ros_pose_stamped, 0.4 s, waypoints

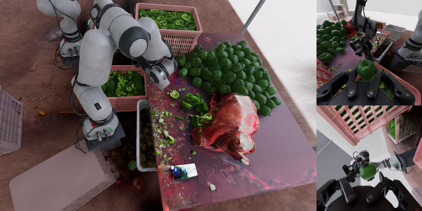R 333 -45 605, -28 94 21, -49 5 -87, 89. L 321 -23 605, 19 -74 -64, -97 -26 1, 56. Camera 68 -814 1302, 29 38 -88, 88 -46 9
right_pose: {position: {x: 0.3335, y: -0.0448, z: 0.6050}, orientation: {x: -0.628, y: 0.057, z: 0.288, w: 0.721}}
right_gripper: {position: 0.0892}
left_pose: {position: {x: 0.3213, y: -0.0227, z: 0.6046}, orientation: {x: 0.719, y: -0.550, z: 0.332, w: 0.263}}
left_gripper: {position: 0.0558}

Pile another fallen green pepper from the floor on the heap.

right_pose: {position: {x: 0.3219, y: -0.0047, z: 0.6116}, orientation: {x: -0.639, y: 0.078, z: 0.282, w: 0.711}}
right_gripper: {position: 0.0891}
left_pose: {position: {x: 0.3220, y: -0.0220, z: 0.6036}, orientation: {x: 0.719, y: -0.551, z: 0.332, w: 0.262}}
left_gripper: {position: 0.0166}
